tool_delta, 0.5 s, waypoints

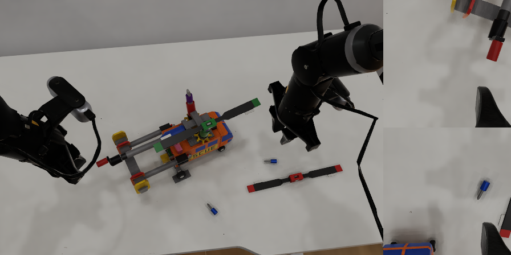R 184 592 342, -2 100 3, 39 4 -92, 23. L -206 531 259, 19 95 25, 73 3 -68, 25. Camera 718, 0 86 51, 100 0 0

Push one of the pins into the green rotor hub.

R512512584496502538499 L500500500500500500499
